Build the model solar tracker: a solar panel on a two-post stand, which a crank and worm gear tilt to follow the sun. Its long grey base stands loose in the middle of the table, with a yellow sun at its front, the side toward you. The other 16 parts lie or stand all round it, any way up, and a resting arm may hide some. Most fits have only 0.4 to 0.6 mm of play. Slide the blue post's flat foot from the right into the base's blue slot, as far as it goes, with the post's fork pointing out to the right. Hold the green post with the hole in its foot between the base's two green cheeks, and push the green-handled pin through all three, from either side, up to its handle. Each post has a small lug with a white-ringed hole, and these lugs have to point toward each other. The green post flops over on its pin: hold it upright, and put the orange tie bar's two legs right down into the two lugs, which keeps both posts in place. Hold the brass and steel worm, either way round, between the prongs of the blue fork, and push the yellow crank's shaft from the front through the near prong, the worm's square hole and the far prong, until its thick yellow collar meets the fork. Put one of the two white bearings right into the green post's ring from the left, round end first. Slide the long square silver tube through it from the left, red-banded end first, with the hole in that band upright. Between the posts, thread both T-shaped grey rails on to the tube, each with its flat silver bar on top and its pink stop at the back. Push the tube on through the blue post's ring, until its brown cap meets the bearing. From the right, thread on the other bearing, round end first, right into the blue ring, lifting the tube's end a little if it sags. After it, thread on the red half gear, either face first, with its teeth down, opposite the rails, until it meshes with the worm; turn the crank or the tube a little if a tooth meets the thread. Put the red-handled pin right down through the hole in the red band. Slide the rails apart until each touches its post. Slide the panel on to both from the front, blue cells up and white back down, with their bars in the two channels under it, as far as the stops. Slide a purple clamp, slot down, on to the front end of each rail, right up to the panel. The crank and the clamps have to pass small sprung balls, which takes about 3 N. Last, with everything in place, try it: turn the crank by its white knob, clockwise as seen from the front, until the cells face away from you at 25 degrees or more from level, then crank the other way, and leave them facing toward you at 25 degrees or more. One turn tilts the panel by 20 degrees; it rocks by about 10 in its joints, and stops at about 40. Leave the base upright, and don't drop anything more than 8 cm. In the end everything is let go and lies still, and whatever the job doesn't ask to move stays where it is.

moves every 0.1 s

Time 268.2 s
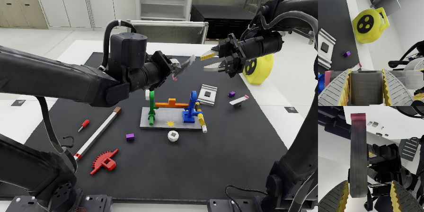C541 R536558367406533496515532407035 L517562370564518575551417476026

L509510498498503497490
L508508498498503498490
L507507497497503499490
L506503497498503499490
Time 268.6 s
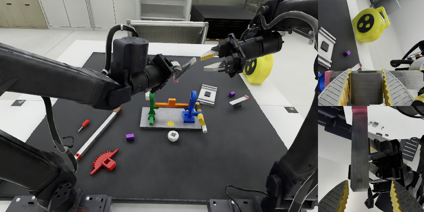C541 R536558367406533496515532407035 L518564371564517575550417477026

L506502497498503498490
L506502497498503498490
L506502497498503498490
L505501497499503499490
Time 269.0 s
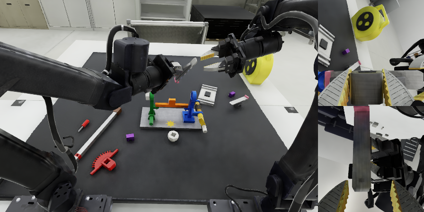C541 R536558367406533496515532407035 L519564370565518574549416477026

L503500498
L502499499
hold
hold
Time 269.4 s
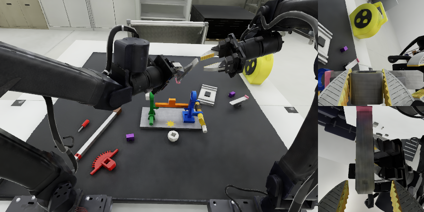C541 R536558367406533496515532407035 L519564370567517573548415476026

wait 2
R492503502501500501500
R486506504
R484506499497500501500
R481506490493499501500
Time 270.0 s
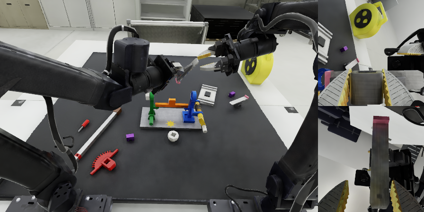C541 R534559372406533500514539409035 L519564370567517573548415476026

R482503487493499501500
R484501486494499501500
R485498485495499501500
R486498486496498501500
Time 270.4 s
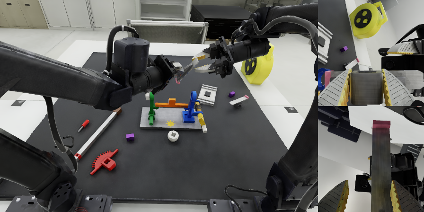C541 R530561372406533499514536408035 L519564370567517572548415476026

R486499485496498501500
R486500486497498501500
R488499486497499501500
R491498486497499501500
